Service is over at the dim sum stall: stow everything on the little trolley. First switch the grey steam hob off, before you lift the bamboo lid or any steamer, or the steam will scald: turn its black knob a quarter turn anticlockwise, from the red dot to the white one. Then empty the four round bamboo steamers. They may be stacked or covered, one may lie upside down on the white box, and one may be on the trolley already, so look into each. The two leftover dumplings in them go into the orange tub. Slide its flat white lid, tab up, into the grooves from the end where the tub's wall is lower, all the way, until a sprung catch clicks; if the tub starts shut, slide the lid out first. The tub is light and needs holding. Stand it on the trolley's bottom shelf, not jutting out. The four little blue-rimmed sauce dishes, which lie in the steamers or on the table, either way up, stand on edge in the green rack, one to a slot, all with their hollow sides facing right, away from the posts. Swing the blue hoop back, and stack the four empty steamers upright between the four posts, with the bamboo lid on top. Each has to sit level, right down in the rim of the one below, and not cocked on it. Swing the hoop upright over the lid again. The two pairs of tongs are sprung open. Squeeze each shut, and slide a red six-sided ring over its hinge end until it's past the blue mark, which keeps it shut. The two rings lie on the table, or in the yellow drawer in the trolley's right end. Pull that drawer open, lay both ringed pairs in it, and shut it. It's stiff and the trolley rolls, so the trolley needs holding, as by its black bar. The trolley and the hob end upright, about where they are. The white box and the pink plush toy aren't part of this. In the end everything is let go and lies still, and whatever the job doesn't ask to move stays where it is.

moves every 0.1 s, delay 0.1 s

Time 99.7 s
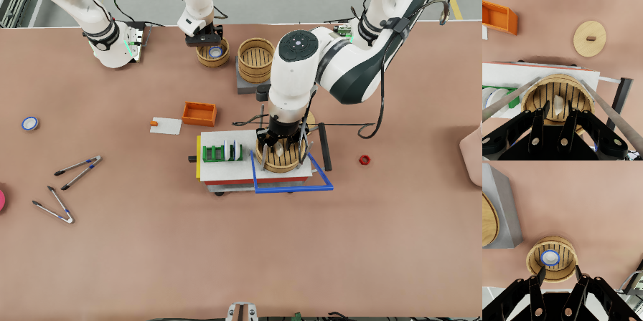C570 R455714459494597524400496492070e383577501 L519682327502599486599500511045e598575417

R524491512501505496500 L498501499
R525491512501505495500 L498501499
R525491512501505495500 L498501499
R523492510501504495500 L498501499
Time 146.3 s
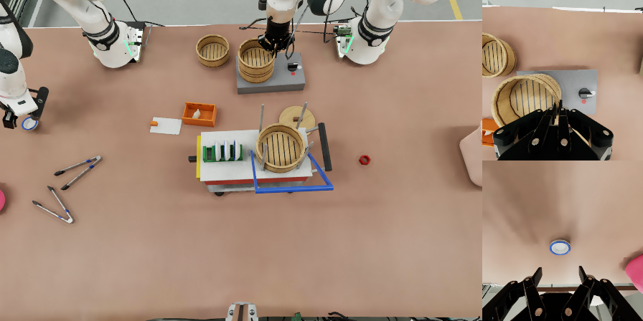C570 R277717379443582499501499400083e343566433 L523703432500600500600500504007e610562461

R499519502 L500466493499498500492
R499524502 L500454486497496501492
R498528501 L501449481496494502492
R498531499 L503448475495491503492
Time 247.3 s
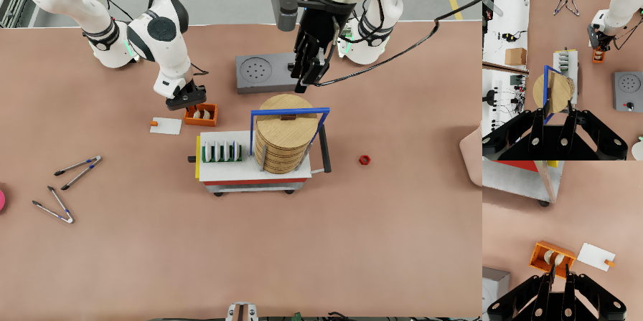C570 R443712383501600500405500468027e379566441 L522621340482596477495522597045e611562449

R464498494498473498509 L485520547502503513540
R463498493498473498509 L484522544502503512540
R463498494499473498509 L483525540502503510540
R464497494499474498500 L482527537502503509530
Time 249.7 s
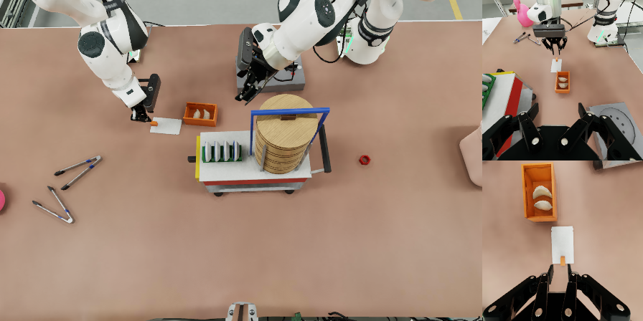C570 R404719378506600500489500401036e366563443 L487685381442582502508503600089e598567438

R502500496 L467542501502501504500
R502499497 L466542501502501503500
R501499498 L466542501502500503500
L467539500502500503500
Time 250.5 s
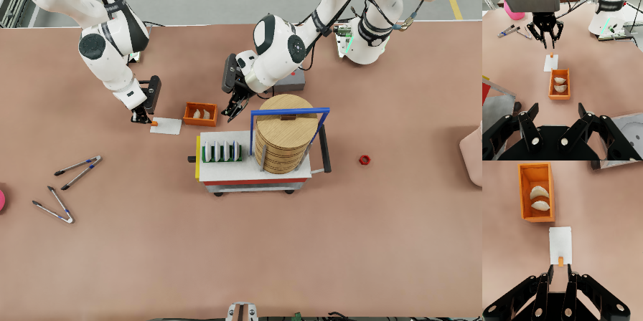C570 R405719377506600499489500401036e367563442 L474708382441580506511501599089e584580420

L482515501
L485511501
L486509501
L487508502
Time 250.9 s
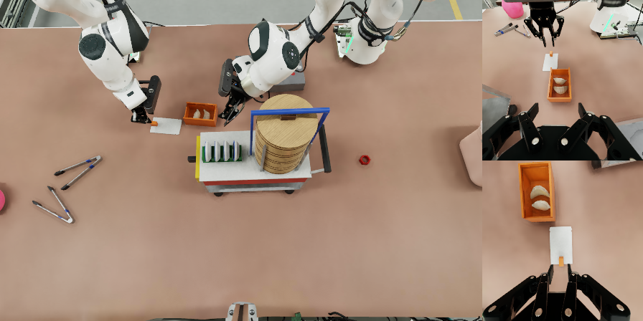C570 R404719377506600500489500401036e367563442 L471713382440580506511501599089e581584416

L488507502501500502500
L488507502
L488508502
L489507502
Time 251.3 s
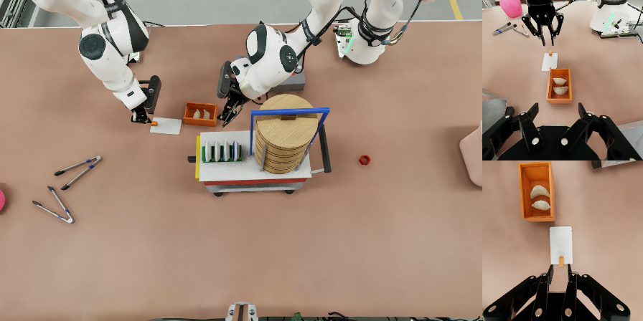C570 R404719377506600500489500401036e367563442 L470715382440580507512501599089e580586415

L490504502
L491502502
L492500502
L493499502
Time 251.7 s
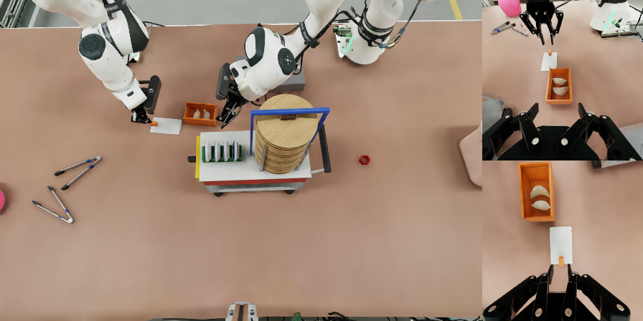C570 R404719377506600500489500401036e367563442 L469717382440580507512500599089e579588414

L493499502
L494499502
L496500501
hold
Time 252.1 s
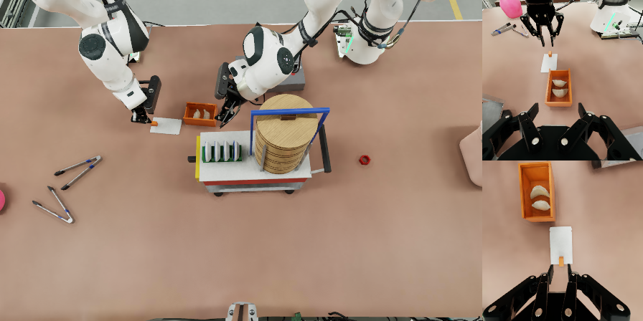C570 R404719377506600500489500401036e367563442 L467717383439579507512500599089e578588414

hold
hold
hold
hold
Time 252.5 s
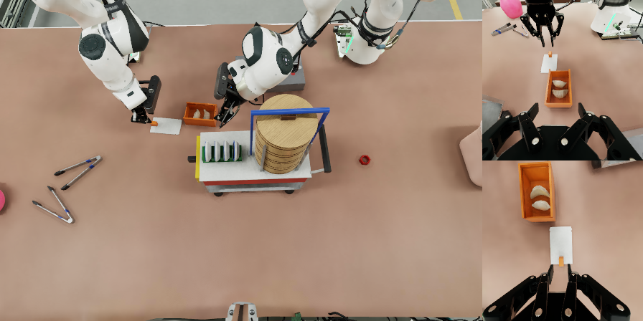C570 R404719377506600500489500401036e367563442 L467717383439579507511500599089e578589413

hold
R500505501 L498507499
R500511501 L496514498
R500519501 L493522498
R500525502 L490527498
R501524501 L490522499
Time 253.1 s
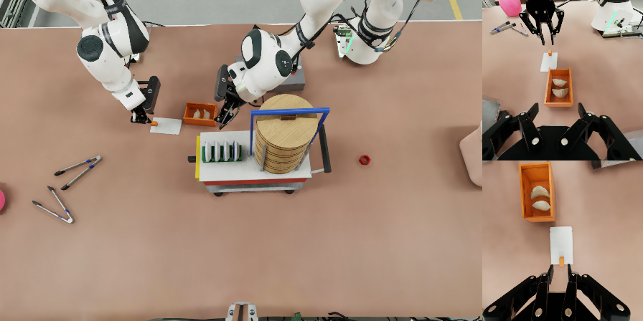C570 R404720377508600501488502401036e368564441 L466720383439579507512500599089e577591412

R501524500 L490520499
R502521499 L491516499
R503518497 L492514500
R503516497 L493511500
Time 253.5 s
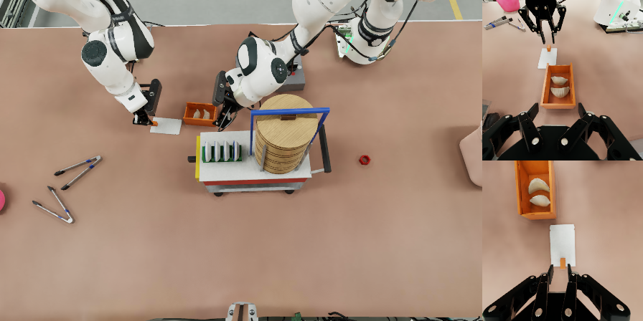C570 R404725378508600501488502401036e372565438 L464727383439579507512500599089e574597409

R502515497 L494510500
R501514497 L494509500
R500514497 L495508500
R499514496 L495508500
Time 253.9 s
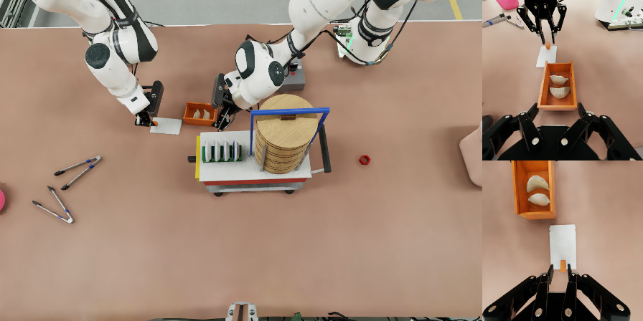C570 R405727379508600501489502401036e375566436 L463730383439579507511500599089e572600407

R499513496 L495507500
R499511496 L496504500
R499509496 L497501500
R499507496 L498499500
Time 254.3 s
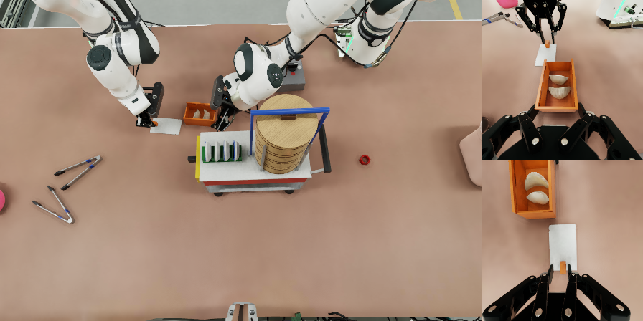C570 R405729379507600501489502401036e376567434 L462733383439579507511500599089e571602406

R499506496 L499498500
R500506497
R500505499
R500503499
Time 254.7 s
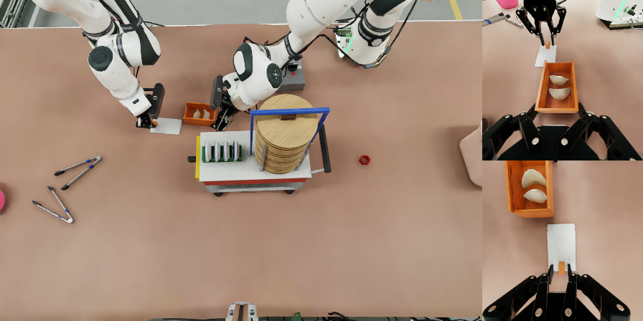C570 R404730378507600500489501401036e377568433 L462732383439579507511500599089e571603406

hold
hold
hold
hold
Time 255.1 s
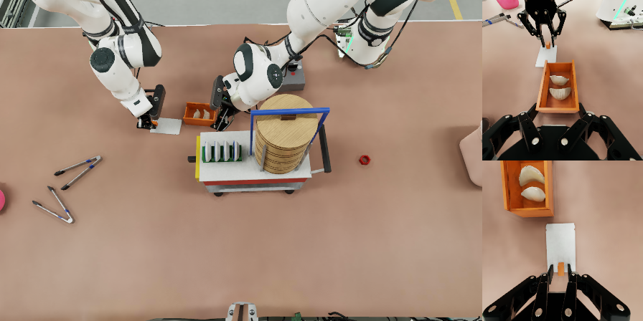C570 R404731377506600500489500401036e378569432 L462732383439579507511500599089e572603406

hold
R500498501
R500498501
R500498501
R500498501
R500498501
R500498501500500499464 L500500500500500500460
R500498501500500499464 L500500500500500500460
R500498501500500499465 L500500500500500500460
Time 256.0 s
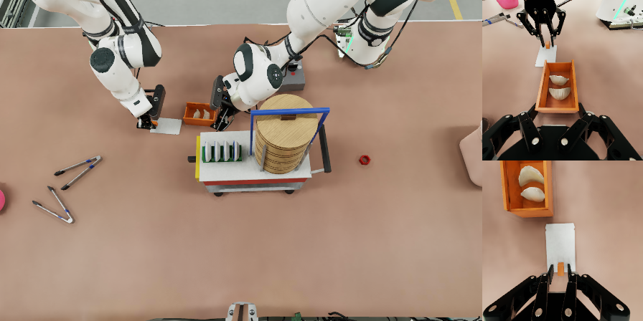C570 R404731377506600500489500401027e378569432 L462732383439579507511500599082e572603406

R500498501500499500480 L500500500500500500460
R500498501500499500486 L500500500500500500460
R500498501500499500486 L500500500500500500460
R500498501500499500486
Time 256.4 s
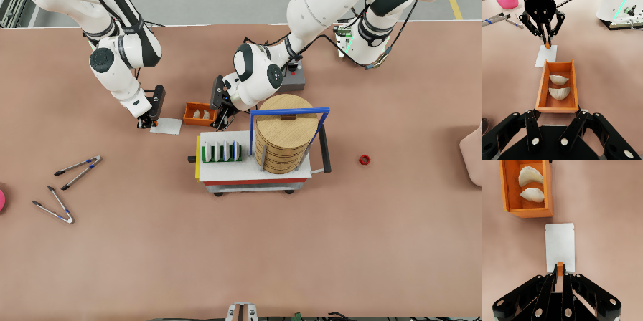C570 R404731377506600500488500401014e378569432 L462732383439579507511500599075e572603406

R500499501
hold
R500499502
R500500502
R499500502
R499500502
R499491502
R499481502
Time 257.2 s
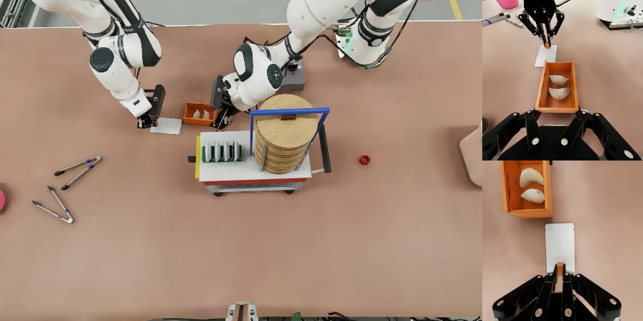C570 R405731377507600500489500401014e377568433 L462732383439579507511500599075e572603406

R500469510500504500490
R502462518499508499490
R503466521499508499490
R503473525499509498490
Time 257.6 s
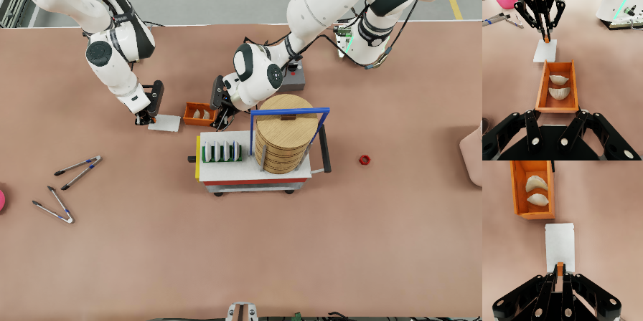C570 R405724379505600500488500401014e372565438 L462732383439579507511500599075e572603406

R502481525500509498490
R501488523500509499490
R502492519500508500490
R503494514499507500490
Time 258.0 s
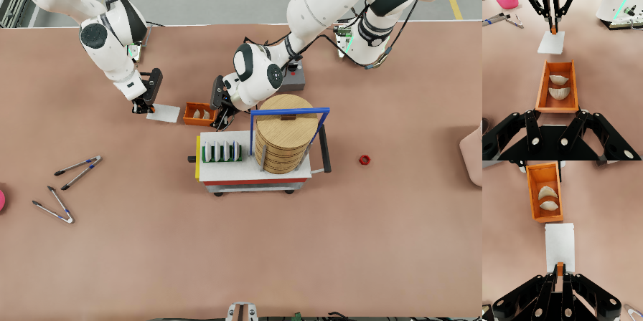C570 R405718386507600499481501402014e363562447 L462732383439579507511500599075e572603406

R503495510499506500490
R502495508499506500490
R501495507499506500490
R501494506499506500490
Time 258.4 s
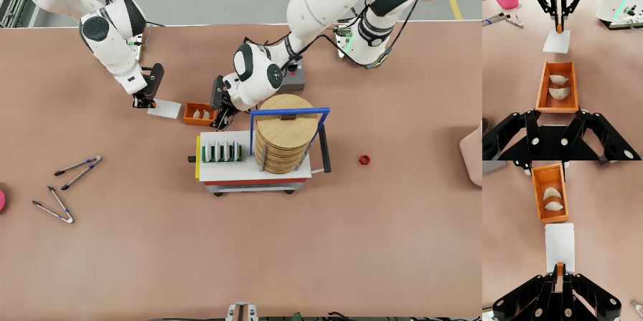C570 R406717390507600499478501403014e360562450 L462732383439579507511500599075e572603406

R500494506499506500490
R500494504499506500490
R499495502499505500490
R499496500499504501490
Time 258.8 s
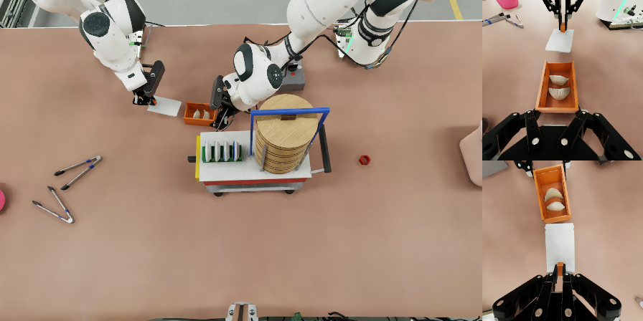C570 R406717393507600499475501403014e359561452 L462732383439579507511500599075e572603406

R499497498499503501490
R500497497499503501490
R500497497
R500497497
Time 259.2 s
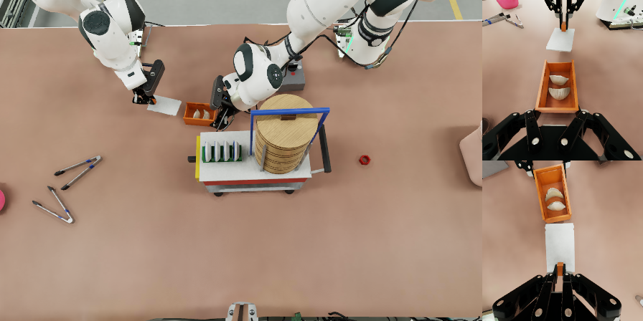C570 R406716393506600499474501404014e358561453 L462732383439579507511500599075e572603406

R500498497
R500498498
R501499498
hold
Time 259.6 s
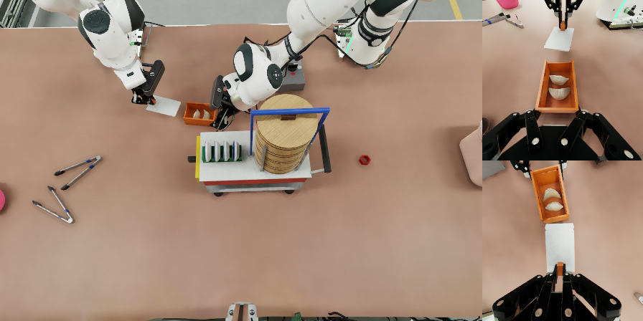C570 R406716392506600498472500404014e358561454 L462732383439579507511500599075e572603406

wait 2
R502504500
R504507500
R507510500
R510513500
R513513499
R515514498
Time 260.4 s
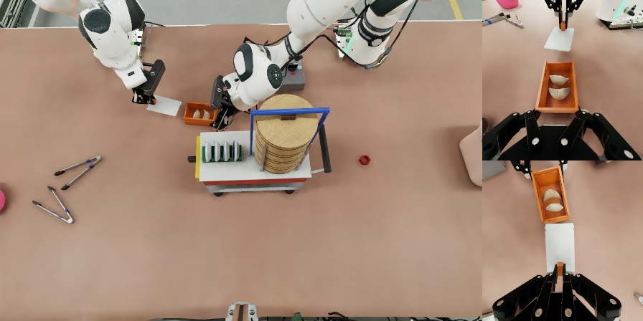C570 R406716393506600498472499404014e358561454 L462732383439579507511500599075e572603406

R513513497
R513513496
R514513495
R512514495
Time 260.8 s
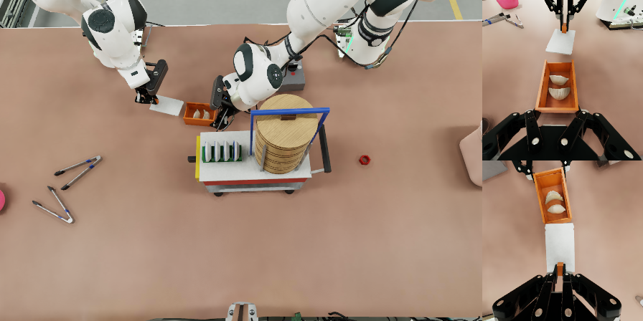C570 R408716393506600497473499404014e359561452 L462732383439579507511500599075e572603406

R511515496
R509517496
R508517496
R507516496
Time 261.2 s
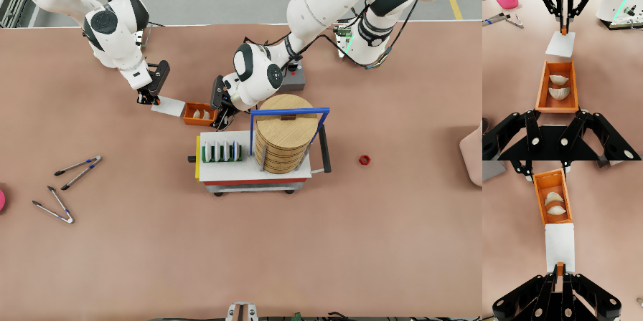C570 R410718393506600497472499404014e361561451 L462732383439579507511500599075e572603406

R506514496
R506512495
R506511495
R506510495
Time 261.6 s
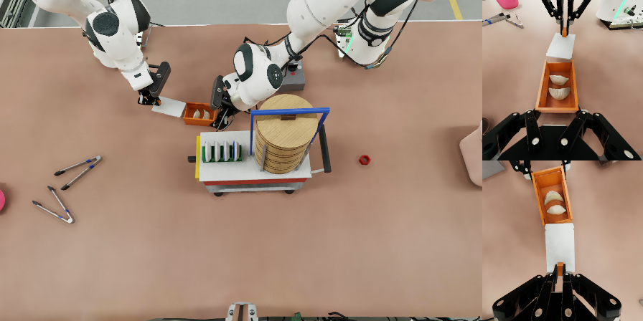C570 R410719393506600498472499404014e363562450 L462732383439579507511500599075e572603406

R506510496
R504511497
R501510498
R498508498
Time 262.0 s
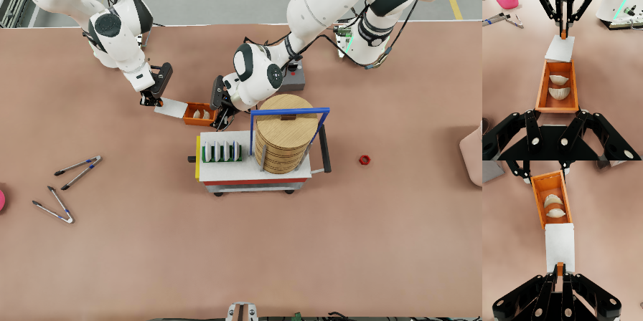C570 R412720392507600497471499404014e365562448 L462732383439579507511500599075e572603406

R497504499
R498500499
R498498501
R499498502
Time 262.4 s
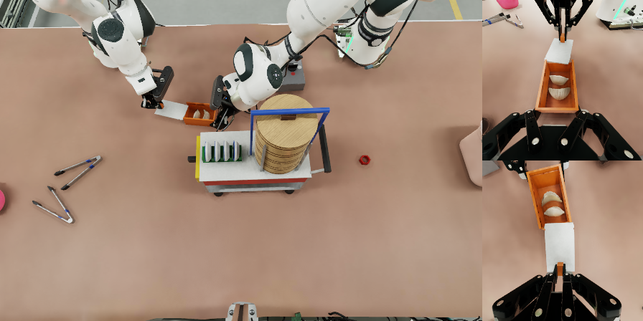C570 R412722391506600498472499404014e367563446 L462732383439579507511500599075e572603406

R499498502
R499498503
R499498503
R499498503
R499498502
R499498502
R499498502
R499498506501500502490
R498499509501500504490
R498499510501499504490
R499498508500499503490
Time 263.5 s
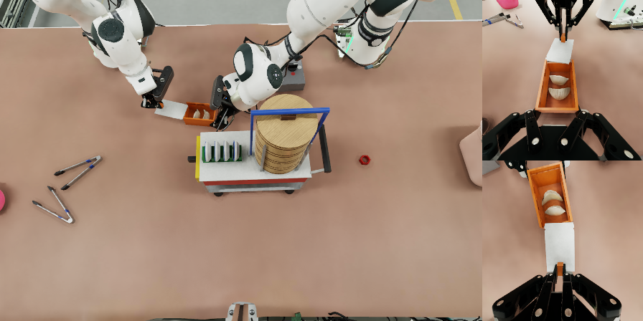C570 R411722392505600499472500404014e367563446 L462732383439579507511500599075e572603406

R499498504500497502490
R498498501500496502490
R498498498500493502490
R499498496500491502490
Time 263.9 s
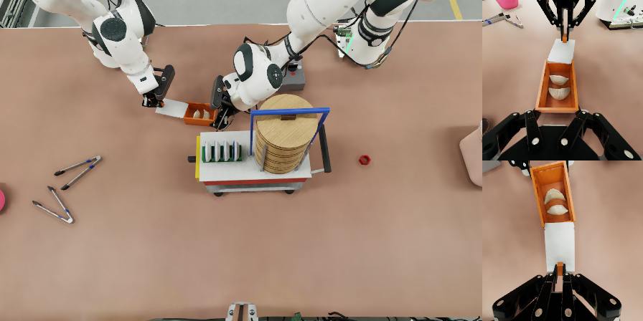C570 R412722393504600499474500404014e367563446 L462732383439579507511500599075e572603406

R499497494500490502490
R499497492500489502490 L501500498
R500498491500489502490 L501500497
R501499491500490502490 L502500497
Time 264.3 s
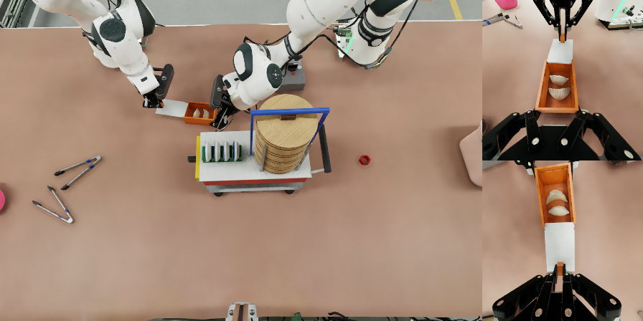C570 R412722392504600499481500402014e367563446 L461732384439579507512500599075e572603406

R503499492500493502490 L501500497
R504499493500495502490 L501500497
R506500494500496502490 L501500498
R508500494500496502490
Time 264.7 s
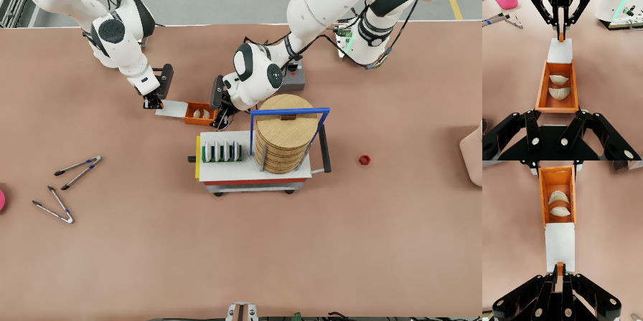C570 R412721391504600499486500401014e367563446 L462732383439579507512500599075e572603405

R511500494500497502490
R514500494500497502490
R516500493500497502490
R516501494499497502490
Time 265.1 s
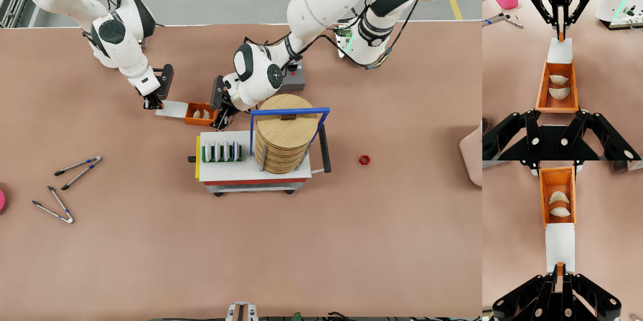C570 R412720390504600500486500401014e367563446 L462732383439579507511500599075e572603405

R513503495500497502490
R509504496500498502490
R507505497
R507505497
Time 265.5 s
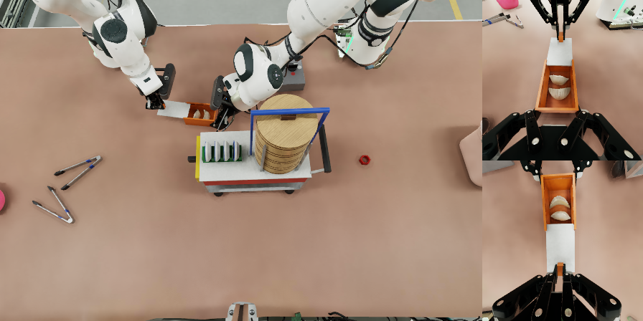C570 R414720390504600499487500401014e367563446 L462732383439579507511500599075e572603405

R507505497
R506505497
R505505497
R502504498
R499503500
